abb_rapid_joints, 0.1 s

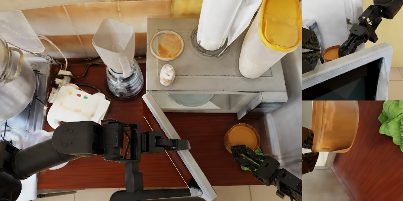R joints -41 -104 103 -122 133 28 -2, 289 -291 144, 62 58 -53, -70 71 -4, 4. L joints -52 50 -60 -134 -20 -17 -48, 278 -94 314, 0 -84 -55, 4 55 -84, 0. Camera 164 22 1084, 33 -1 -94, -3 -100 0
T_ROB_R: MoveAbsJ [-41.4,-104.3,102.6,-122.5,133.0,28.0,-2.1], vmax, fine, tool0;
T_ROB_R: g_MoveTo 3.9;
T_ROB_L: MoveAbsJ [-52.1,50.2,-60.1,-133.7,-20.4,-17.2,-47.7], vmax, fine, tool0;
T_ROB_L: g_MoveTo 0.0;

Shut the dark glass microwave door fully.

T_ROB_R: MoveAbsJ [-45.0,-98.5,96.3,-126.8,129.1,16.3,0.1], vmax, fine, tool0;
T_ROB_R: g_MoveTo 0.0;
T_ROB_L: MoveAbsJ [-37.4,67.5,-56.6,-149.3,-31.1,-8.0,-36.2], vmax, fine, tool0;
